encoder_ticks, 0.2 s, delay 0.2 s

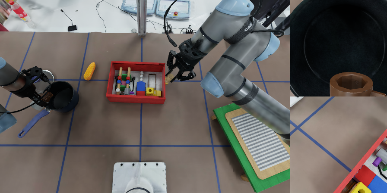R joints 51 -55 104 -89 145 -68, 476 -138 274, -18 39 -90, 79 61 11, 30. L joints -51 -91 -112 -92 -125 -4, 416 493 128, -9 8 -99, -65 -76 0, 54. Camera 188 -20 788, 36 -1 -93, 0 -100 1
2633,1422,3226,1037,3694,1273,30,1464,1010,770,1001,630,1998,54

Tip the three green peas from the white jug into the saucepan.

2633,1422,3226,1037,3694,1273,0,1466,916,807,1219,629,2091,15
